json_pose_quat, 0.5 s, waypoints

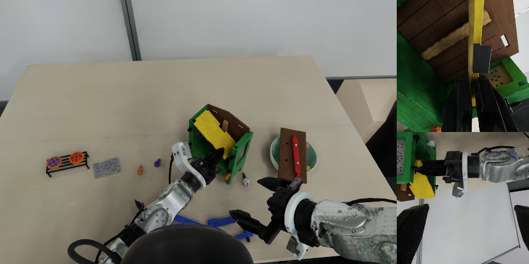R 220 -103 237, 55 57 -62, -70 71 3, 81. L 394 -72 133, 77 -64 -1, -33 -40 85, 5. Camera 19 2 671, 63 -3 -78, -2 -100 2
{"right": {"position": [0.220, -0.103, 0.237], "rotation": [0.400, -0.337, 0.834, 0.179], "gripper": 0.081}, "left": {"position": [0.394, -0.072, 0.133], "rotation": [0.533, 0.700, 0.116, 0.461], "gripper": 0.005}}

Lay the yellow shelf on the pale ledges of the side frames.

{"right": {"position": [0.221, -0.103, 0.237], "rotation": [0.400, -0.337, 0.833, 0.179]}, "left": {"position": [0.399, -0.082, 0.131], "rotation": [0.543, 0.698, 0.127, 0.449], "gripper": 0.000}}
